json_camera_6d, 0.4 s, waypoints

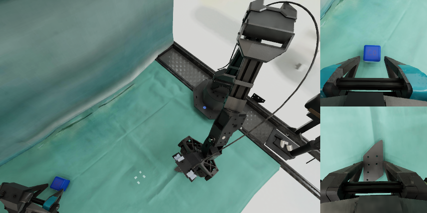R 107 224 658, -31 62 72, -60 -72 36, 46. L -364 279 587, 18 -24 95, 96 24 -12, 55. Camera 689, 0 -47 -89
{"right": {"position": [0.107, 0.224, 0.658], "rotation": [-0.737, 0.322, -0.594, -0.600, -0.716, 0.356], "gripper": 0.046}, "left": {"position": [-0.364, 0.279, 0.587], "rotation": [0.199, -0.940, -0.276, 0.964, 0.239, -0.119], "gripper": 0.055}}

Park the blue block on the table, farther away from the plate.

{"right": {"position": [0.106, 0.224, 0.657], "rotation": [-0.737, 0.322, -0.594, -0.601, -0.714, 0.359], "gripper": 0.035}, "left": {"position": [-0.362, 0.263, 0.570], "rotation": [0.204, -0.933, -0.298, 0.961, 0.249, -0.122], "gripper": 0.056}}
